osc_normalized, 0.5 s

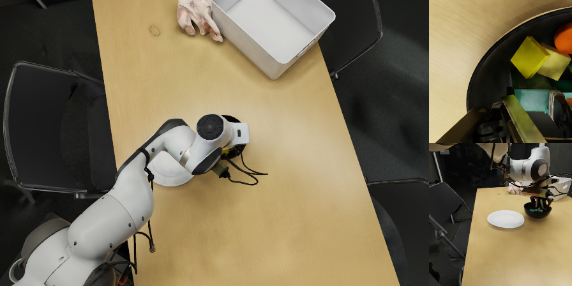R 791 -164 51, 19 -11 -98, 18 98 -7, 36. Camera 569 -243 1078, 18 12 -98, 54 -84 0

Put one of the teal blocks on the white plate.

[-0.063, 0.042, 0.443, 0.038, 0.005, -0.261, 0.99]
